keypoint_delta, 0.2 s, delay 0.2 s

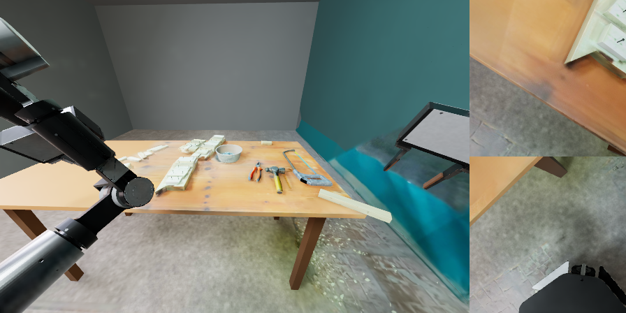R 442 216 321, -2 95 30, 73 22 -65, 74. L -431 218 419, -1 82 58, 83 -32 46, 74. Base. Head 0 26. Camera 470, 0 45 89, 100 0 0

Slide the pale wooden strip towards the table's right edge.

B519503520
